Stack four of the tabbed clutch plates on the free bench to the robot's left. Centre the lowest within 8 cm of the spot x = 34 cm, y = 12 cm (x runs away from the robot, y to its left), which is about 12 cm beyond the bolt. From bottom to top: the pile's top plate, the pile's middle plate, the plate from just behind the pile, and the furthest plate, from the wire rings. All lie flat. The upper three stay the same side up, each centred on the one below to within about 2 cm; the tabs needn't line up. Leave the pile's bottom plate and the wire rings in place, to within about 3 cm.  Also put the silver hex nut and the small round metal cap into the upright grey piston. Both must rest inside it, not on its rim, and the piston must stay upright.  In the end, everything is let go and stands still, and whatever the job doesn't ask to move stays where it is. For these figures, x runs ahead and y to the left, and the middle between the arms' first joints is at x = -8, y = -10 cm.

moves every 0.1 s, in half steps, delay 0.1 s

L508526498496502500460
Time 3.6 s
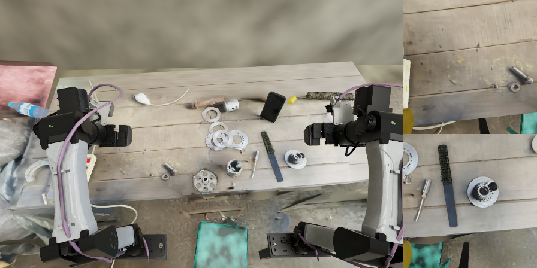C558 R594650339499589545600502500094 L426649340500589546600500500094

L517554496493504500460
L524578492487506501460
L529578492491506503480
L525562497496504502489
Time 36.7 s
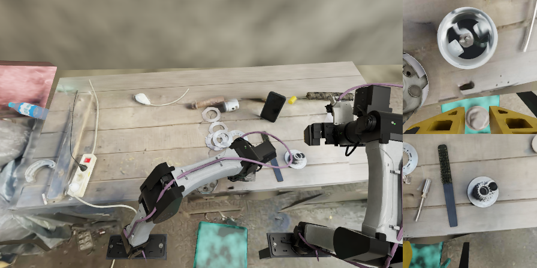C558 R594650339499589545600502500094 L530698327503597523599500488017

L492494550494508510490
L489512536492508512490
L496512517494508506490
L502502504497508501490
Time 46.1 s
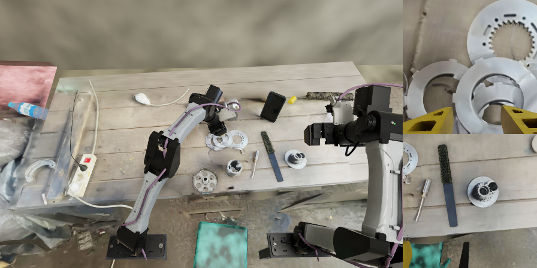C558 R594650339499589545600502500094 L520710388542590514531500405035

L509494504502502494500
L509494504502502494500
L511494502500502493500
L511494502500502493500
L508496503
L508496503
L507496504
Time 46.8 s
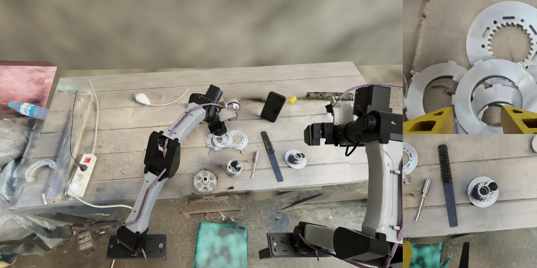C558 R594650339499589545600502500094 L520710387543589514531500405035

L506496502
L506496502
L506496502
L506496502
L506496502
L506496502
L506496502
L506496502
L502516508
L497534515
L494546517
L494550517
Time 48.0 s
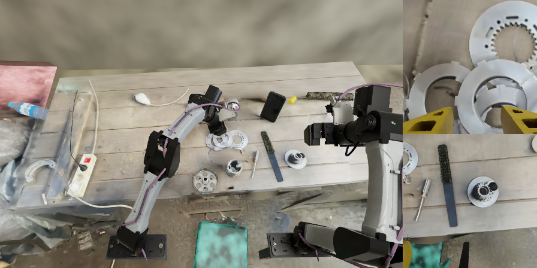C558 R594650339499589545600502500094 L520712389544589514531500405035

L497542515
L503524509
L508518505
L511518502
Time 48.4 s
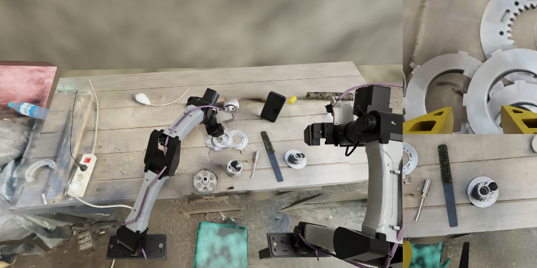C558 R594650339499589545600502500094 L518718390543589514531500405035

L509520501
L509522501
L509524501
L509522501
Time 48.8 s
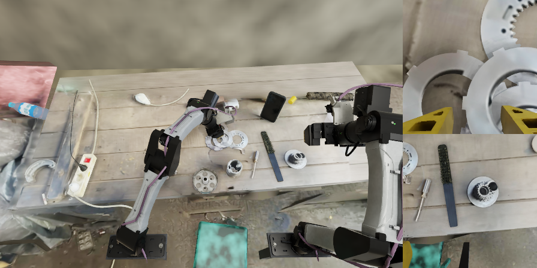C558 R594650339499589545600502500094 L518720391543589514531500405035

L507518500
L507514500
L509508501
L507508500
